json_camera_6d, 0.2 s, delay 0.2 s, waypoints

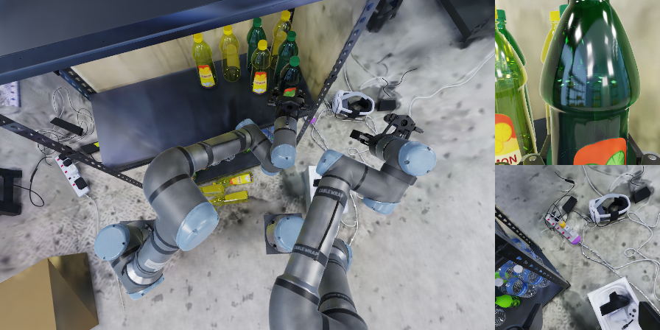R 413 -88 890, 6 -24 97, 92 40 4, 87. L 149 -291 936, 12 -88 45, 99 12 -3, 65. Camera 1677, 0 -26 -97
{"right": {"position": [0.413, -0.088, 0.890], "rotation": [0.396, -0.885, -0.247, 0.916, 0.398, 0.042], "gripper": 0.087}, "left": {"position": [0.149, -0.291, 0.936], "rotation": [0.025, -0.453, -0.891, 0.992, 0.120, -0.033], "gripper": 0.065}}

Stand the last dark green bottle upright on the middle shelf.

{"right": {"position": [0.414, -0.088, 0.890], "rotation": [0.395, -0.886, -0.244, 0.917, 0.396, 0.048], "gripper": 0.087}, "left": {"position": [0.152, -0.304, 0.956], "rotation": [0.028, -0.455, -0.890, 0.992, 0.121, -0.030], "gripper": 0.027}}
